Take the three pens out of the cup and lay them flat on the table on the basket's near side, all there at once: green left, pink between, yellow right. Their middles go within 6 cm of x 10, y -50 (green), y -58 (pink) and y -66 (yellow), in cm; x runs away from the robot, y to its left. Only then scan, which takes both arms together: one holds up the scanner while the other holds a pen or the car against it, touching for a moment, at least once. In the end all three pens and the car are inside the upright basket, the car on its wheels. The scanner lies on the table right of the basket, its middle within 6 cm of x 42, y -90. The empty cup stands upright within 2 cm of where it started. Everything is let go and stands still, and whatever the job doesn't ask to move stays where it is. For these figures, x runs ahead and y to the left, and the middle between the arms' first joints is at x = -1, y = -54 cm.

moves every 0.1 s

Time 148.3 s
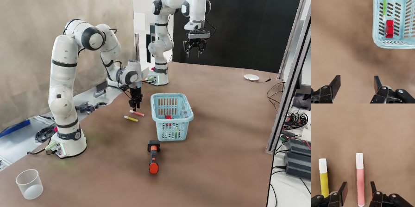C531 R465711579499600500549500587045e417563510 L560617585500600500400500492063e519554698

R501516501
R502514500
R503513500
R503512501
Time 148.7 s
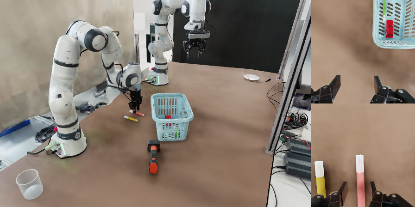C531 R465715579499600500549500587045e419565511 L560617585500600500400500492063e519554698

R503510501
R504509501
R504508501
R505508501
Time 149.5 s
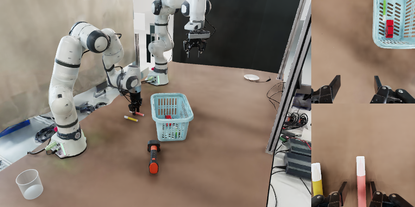C531 R464718579499600500549500587045e421566513 L560617585500600500400500492063e519554698

R505501502
R505501502
R505501502
R506501502
R505501502
R504501502
R503501501
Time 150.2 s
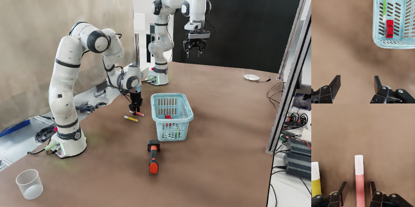C531 R465718579500600501549500587045e422567513 L560617585500600500400500492063e519554698

R502501501
R502501501
R502501501
R502501500
R502501500
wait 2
R501500501499499500460
R501500501499499500460
R500500500499499500460
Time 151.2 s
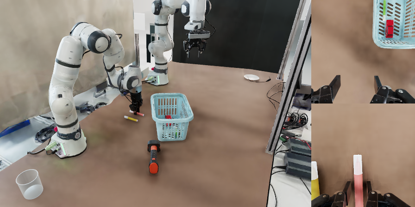C531 R465718580500600501549500587028e422567513 L560617585500600500400500492063e519554698

R500500499499500500468
R500500498499500500478
R500499498499500500486
R500499498499500500486
R500499498499500500486
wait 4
R500489498
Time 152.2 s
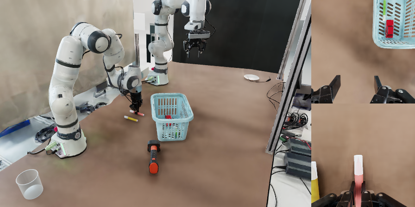C531 R465718580500600500549500587014e422567513 L560617585500600500400500492063e519554698

R500479498
R500468498500501500490
R499459497
R499451495500503501490
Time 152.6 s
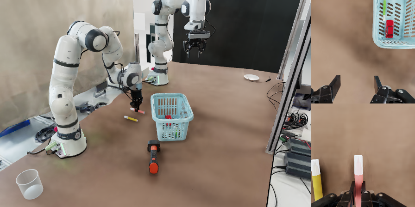C531 R467712581501600500550500586014e418564511 L560617585500600500400500492063e519554698

R499447492500503501490
R500437489500506501490
R501430487501508501490
R502423485501510501490
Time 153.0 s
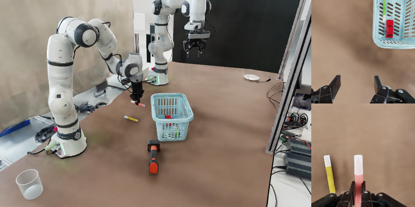C531 R468696579500600499558500582014e408559507 L560617585500600500400500492063e519554698

R502419483501511500490
R504419481500512500490
R506421479500513501490
R512438474500515502490
